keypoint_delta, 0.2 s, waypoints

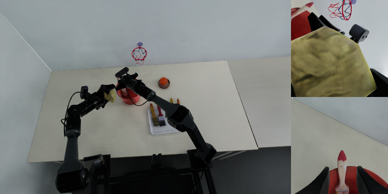R -166 866 587, -53 58 62, 75 -1 66, 35. L -199 749 425, 54 44 72, 39 -89 25, 85. Camera 1071, -2 88 47, 100 2 0

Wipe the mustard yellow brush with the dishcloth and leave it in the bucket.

R537463478503511494513512497 L500500500494513496506487504
